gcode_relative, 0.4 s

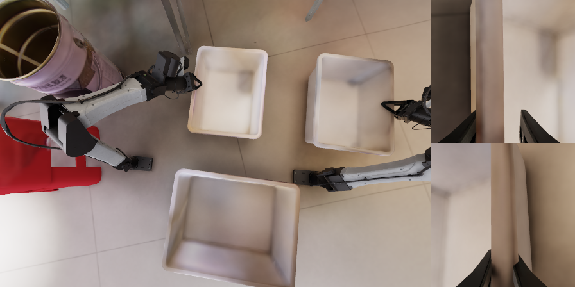R 344 -685 107, 62 46 -64, -5 -78 -62, 16. L 385 139 113, 41 -53 -74, -2 -82 57, 35. Camera 55 -1 715, 11 5 -99, 8 -100 -4

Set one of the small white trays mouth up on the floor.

T1 G91 G1 X0.0 Y0.0 Z0.0 A0.0 B0.0 C0.0 S0.0
T2 G91 G1 X-0.3 Y0.0 Z0.0 A0.0 B0.2 C0.2 S34.2
